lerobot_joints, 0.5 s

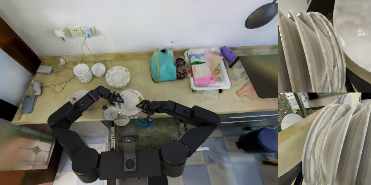R joints -59 51 64 -125 15 45 -6, 346 -66 81, 22 80 -55, 22 51 83, 65. L joints 67 -41 -73 93 -45 -17 70, 400 73 77, -37 -77 -51, 16 49 -86, 67. Camera -11 -49 1021, 46 -2 -89, -7 -100 -1
{"right_j1.pos": -58.6, "right_j2.pos": 51.1, "right_j3.pos": 64.4, "right_j4.pos": -124.7, "right_j5.pos": 15.4, "right_j6.pos": 44.8, "right_j7.pos": -5.5, "right_grip.pos": 65, "left_j1.pos": 66.8, "left_j2.pos": -41.0, "left_j3.pos": -73.2, "left_j4.pos": 92.8, "left_j5.pos": -44.7, "left_j6.pos": -16.9, "left_j7.pos": 70.1, "left_grip.pos": 67}

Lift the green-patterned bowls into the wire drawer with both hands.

{"right_j1.pos": -60.5, "right_j2.pos": 51.4, "right_j3.pos": 62.4, "right_j4.pos": -125.9, "right_j5.pos": 15.1, "right_j6.pos": 44.3, "right_j7.pos": -5.5, "right_grip.pos": 61, "left_j1.pos": 70.4, "left_j2.pos": -41.7, "left_j3.pos": -74.1, "left_j4.pos": 93.9, "left_j5.pos": -42.5, "left_j6.pos": -15.9, "left_j7.pos": 69.5, "left_grip.pos": 63}
